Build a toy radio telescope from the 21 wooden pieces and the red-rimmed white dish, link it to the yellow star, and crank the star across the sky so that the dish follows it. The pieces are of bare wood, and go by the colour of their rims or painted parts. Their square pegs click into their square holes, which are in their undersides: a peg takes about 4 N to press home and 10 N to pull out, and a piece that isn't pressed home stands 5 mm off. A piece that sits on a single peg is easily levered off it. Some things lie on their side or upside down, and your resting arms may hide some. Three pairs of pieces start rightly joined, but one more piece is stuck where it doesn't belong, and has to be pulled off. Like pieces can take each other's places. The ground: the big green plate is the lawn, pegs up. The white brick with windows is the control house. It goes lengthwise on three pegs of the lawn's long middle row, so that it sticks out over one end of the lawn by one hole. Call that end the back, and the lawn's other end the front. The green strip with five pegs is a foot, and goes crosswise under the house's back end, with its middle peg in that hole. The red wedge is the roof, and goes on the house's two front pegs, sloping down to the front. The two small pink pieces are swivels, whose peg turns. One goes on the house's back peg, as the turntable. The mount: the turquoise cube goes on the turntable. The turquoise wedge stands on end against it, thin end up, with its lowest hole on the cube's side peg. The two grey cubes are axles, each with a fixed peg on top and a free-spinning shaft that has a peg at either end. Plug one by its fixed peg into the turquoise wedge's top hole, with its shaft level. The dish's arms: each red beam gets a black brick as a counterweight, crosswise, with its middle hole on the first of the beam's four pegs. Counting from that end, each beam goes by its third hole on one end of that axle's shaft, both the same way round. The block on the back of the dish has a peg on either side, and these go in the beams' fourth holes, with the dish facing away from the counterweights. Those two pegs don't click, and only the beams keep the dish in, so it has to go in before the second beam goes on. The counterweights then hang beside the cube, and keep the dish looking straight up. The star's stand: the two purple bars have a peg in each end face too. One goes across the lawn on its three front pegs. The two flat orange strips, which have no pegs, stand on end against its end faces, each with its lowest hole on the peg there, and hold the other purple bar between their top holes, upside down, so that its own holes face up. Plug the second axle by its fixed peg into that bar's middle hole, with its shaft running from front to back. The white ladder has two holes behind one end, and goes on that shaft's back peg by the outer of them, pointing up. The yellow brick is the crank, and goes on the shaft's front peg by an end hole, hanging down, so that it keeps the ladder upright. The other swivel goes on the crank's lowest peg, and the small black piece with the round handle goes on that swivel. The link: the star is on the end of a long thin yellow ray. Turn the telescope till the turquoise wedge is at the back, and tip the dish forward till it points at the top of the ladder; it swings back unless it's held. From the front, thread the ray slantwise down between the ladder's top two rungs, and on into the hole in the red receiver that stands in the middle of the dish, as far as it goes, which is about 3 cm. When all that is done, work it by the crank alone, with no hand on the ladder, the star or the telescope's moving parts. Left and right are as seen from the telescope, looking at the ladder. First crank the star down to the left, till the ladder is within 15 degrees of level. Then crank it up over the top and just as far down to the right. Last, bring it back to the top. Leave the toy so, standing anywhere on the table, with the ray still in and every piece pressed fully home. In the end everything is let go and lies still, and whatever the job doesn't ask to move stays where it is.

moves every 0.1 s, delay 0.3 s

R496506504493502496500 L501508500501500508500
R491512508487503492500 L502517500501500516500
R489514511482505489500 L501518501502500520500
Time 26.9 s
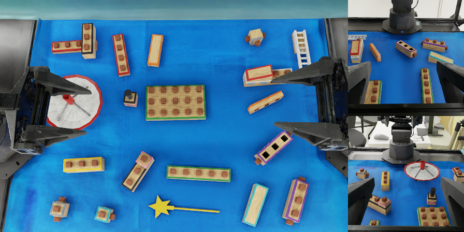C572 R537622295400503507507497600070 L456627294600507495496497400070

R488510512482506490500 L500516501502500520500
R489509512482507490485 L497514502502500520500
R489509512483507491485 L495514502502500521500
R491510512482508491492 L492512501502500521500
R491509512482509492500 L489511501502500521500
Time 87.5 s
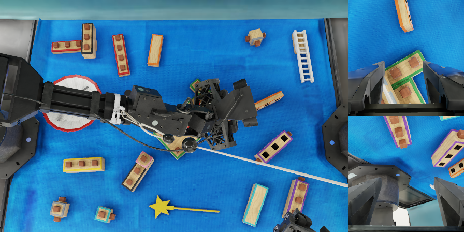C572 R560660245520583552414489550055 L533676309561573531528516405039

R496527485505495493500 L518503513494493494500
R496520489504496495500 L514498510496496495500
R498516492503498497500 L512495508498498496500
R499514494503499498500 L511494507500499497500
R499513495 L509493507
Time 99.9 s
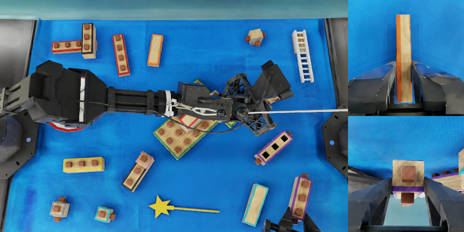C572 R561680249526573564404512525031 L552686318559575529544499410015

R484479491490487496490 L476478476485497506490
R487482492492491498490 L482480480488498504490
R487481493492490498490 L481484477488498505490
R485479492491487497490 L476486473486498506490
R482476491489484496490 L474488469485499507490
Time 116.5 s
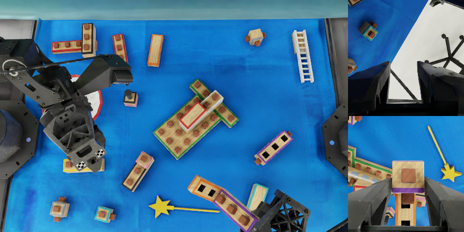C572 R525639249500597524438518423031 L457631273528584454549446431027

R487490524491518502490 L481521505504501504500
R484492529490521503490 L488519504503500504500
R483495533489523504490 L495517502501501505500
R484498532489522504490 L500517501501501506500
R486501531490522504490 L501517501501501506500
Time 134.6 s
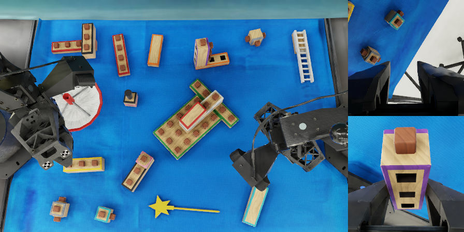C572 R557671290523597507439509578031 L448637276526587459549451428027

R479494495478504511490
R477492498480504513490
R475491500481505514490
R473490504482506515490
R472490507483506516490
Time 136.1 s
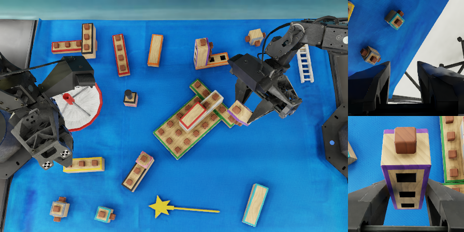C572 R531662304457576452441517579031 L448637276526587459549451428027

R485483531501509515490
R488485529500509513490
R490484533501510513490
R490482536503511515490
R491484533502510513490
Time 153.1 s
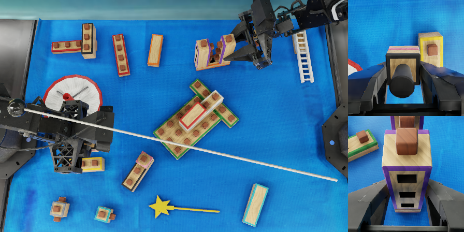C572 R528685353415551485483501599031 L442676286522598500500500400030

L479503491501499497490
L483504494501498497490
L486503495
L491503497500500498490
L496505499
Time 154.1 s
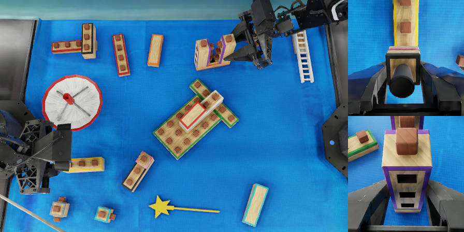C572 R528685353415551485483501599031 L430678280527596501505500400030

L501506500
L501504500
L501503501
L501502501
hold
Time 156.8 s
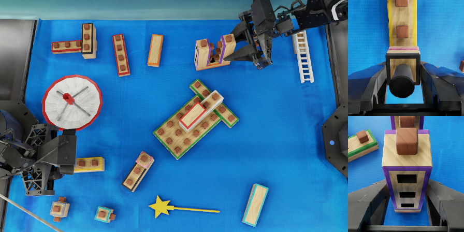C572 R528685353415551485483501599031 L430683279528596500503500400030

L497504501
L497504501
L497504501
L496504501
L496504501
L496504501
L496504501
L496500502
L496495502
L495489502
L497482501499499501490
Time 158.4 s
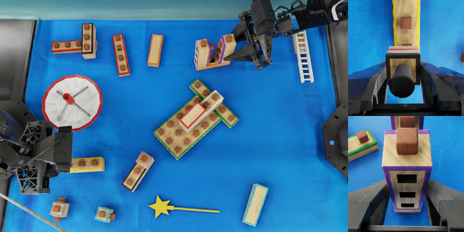C572 R528685353415551485483501599031 L428681280525597501504500400030

L501505500
L500505501
L499504501
L499502501
L499501502
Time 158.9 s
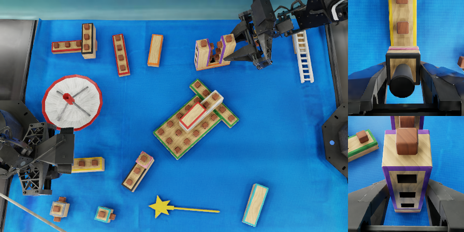C572 R528685353415551485483501599031 L430682279526596500503499400030

L499501502
L499501502
L499501501
hold
hold
hold
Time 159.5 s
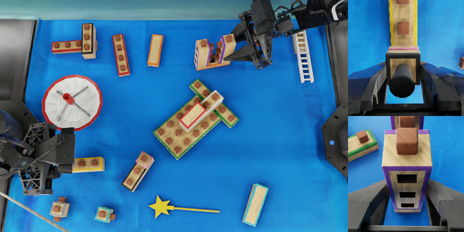C572 R528685353415551485483501599031 L429682279526597500504499400030

L501501500
L502501500
L502501499
L501501499500500499490
hold
L500501499
hold
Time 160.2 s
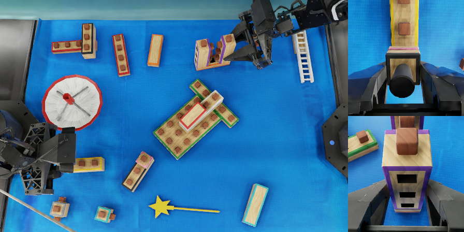C572 R528685353415551485483501599031 L430683280526597501505499400030

L500502499
L500502499
L500502499
hold
L499502500
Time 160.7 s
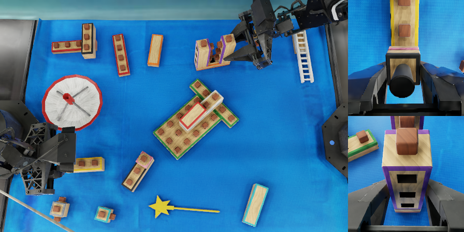C572 R528685353415551485483501599031 L430683279527596500505499400030

L500502500
L500503500
L500503500
L499503499
L499502499
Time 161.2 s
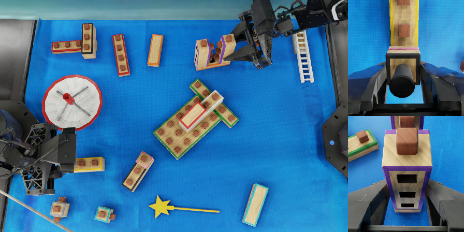C572 R528685353415551485483501599031 L430684279527596500504499400030

hold
hold
hold
hold
L500502500
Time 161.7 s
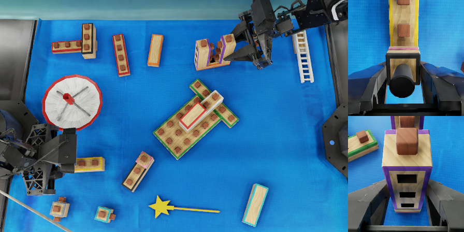C572 R528685353415551485483501599031 L430684279527596500505499400030

L500503500
L499504500
L499504501
L498504501500500501490
L497505501
L496505501500499502490
L496506501
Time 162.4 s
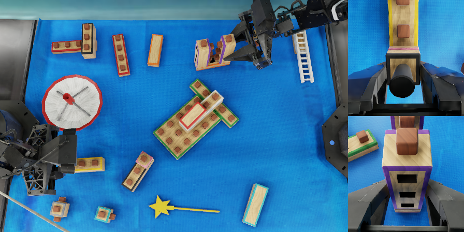C572 R528685353415551485483501599031 L430685279527596500504499400030

L495505501501499503490
L495504501
L500500500500500500490
hold
hold
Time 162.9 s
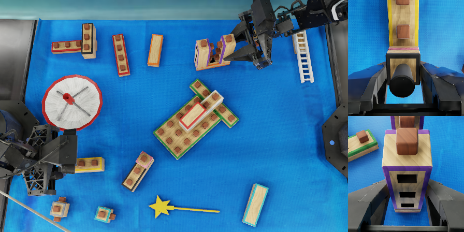C572 R528685353415551485483501599031 L430686279527596500505499400030

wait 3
L498502500
L497503501
L497503501500499501490
L496503501
L495505501
L494505501500499502490
L494504501
L494505501500499503490
L493506502500498504490
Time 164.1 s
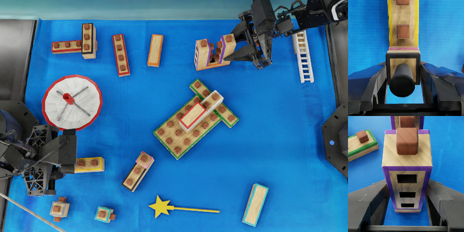C572 R528685353415551485483501599031 L430686279528596500505499400030

L492506502500498504490
L491507502500498504490
L500500500500500500490
L500500500
L498501501
L498502501
L498502501
L497502501
L498502501500500501514
L497502501500500501513
L497502501500500501511
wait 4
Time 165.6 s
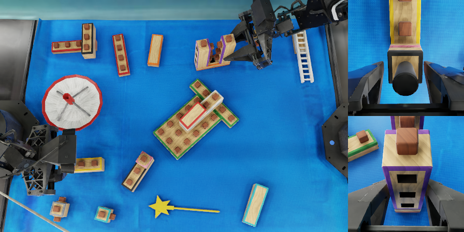C572 R528685353415551485483501599031 L429687279527596500505499400042

L500497500
L499495500
L499490499
L499486499
L499482498
L500478497
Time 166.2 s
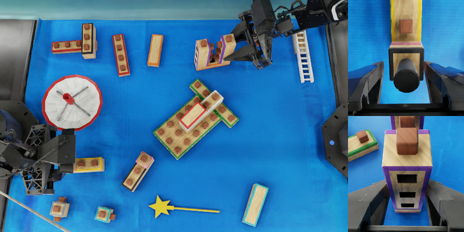C572 R528685353415551485483501599031 L428686280526597501505499400042

L499474496
L498471497
L497468497
L498466497
L508469499503505498500
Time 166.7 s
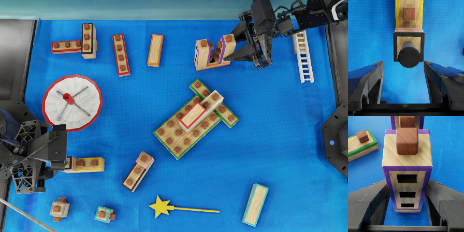C572 R528685353415551485483501599031 L425679280525597501505500400042

L517473502506510498500
L526480506509514498513
L531484510510514498513
L534487512511514498508
L536488514511515499500
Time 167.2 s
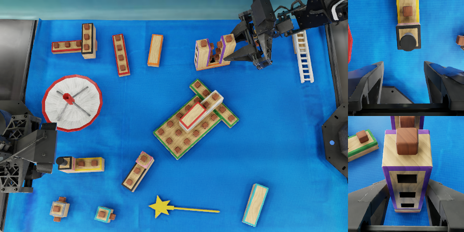C572 R528685353415551485483501599031 L427668281526596504493506400047

L537489515511516500500
L537489517512516500500
L537490519511515500500
L537491520511516501500
L537492522511516502500
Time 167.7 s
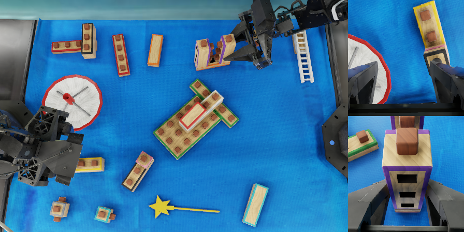C572 R528685353415551485483501599031 L440666287526595515466523409055

L536492524511515502500
L535494526511515503500
L534494527511515503500
L533496529511515504500
L532496530510515504500
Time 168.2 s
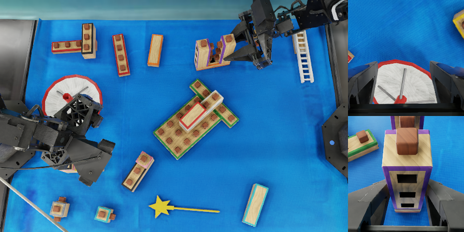C572 R528685353415551485483501599031 L454666298523594526438535430055

L531497532510515505500
L530497534510515505500
L528498536510515506500
L528499537509515506500
L526500538509514507500
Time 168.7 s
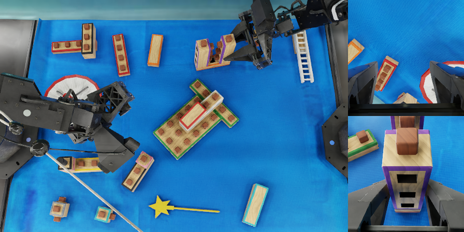C572 R528685353415551485483501599031 L465669311520592535417535455055

L524501539509514507500
L522501540508514508500
L521501541508514508500
L515497529505508504500
L513498529505508504500
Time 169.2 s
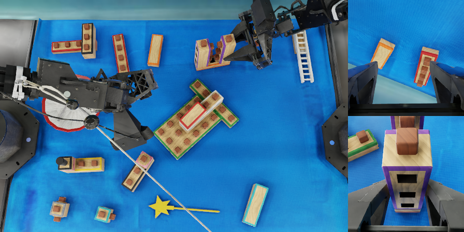C572 R528685353415551485483501599031 L472673325515590542405525480055

L514501533506511506500
L512498529505508504500
L510499532505508505500
L511500533505510506500
L510499530504508504500
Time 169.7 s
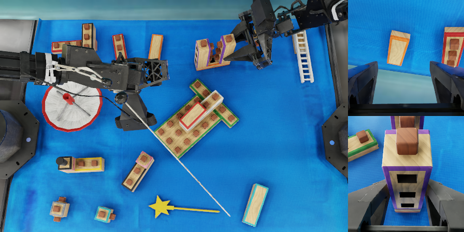C572 R528685353415551485483501599031 L476677338510588546401512498055

L508498527503506503500
L507499524503505502500
L507499522503504501500
L506497519503503501500
L506493514502502499500
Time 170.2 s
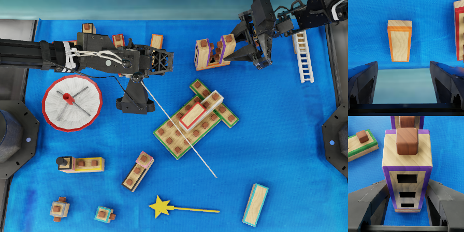C572 R528685353415551485483501599031 L478682349506587549401499513055

L506494511
L506494511502500497500
L506496510502500497500
L506496510501499497500
L505496510501499497500
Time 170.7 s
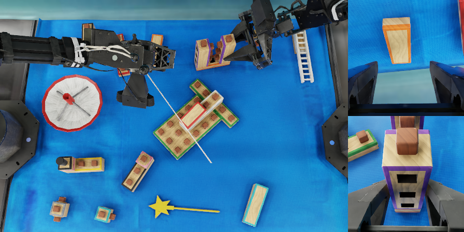C572 R528685353415551485483501599031 L478685353505587550402496517055

L505494510501499497500
L505492508501499497500
L506490506502499497500
L505489506502499497500
L506488505502499496500
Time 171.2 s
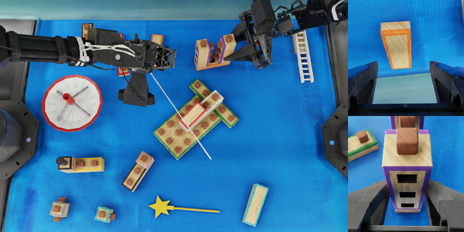C572 R528685353415551485483501599031 L478687354505587549402496517055

L505488505501499496500
L505489504501499496500
L504489504501499497500
L503490503
L502492502
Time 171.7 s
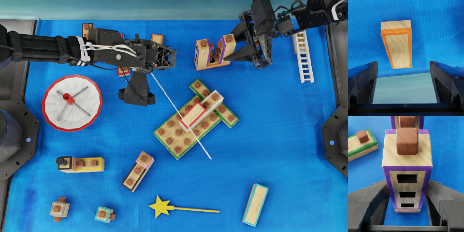C572 R528685353415551485483501599031 L479687355506586550402496517055

L501494502
L501497501
hold
hold
hold
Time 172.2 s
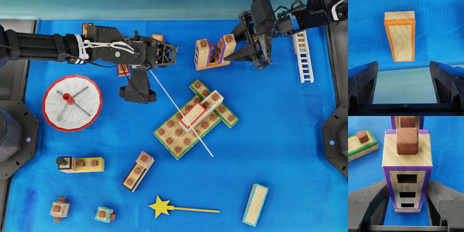C572 R528685353415551485483501599031 L480685356507586551401498517055

L501503502500499499500
L501508504
L500514506
L500519507499499501500
L500522506499499501500
L499522506
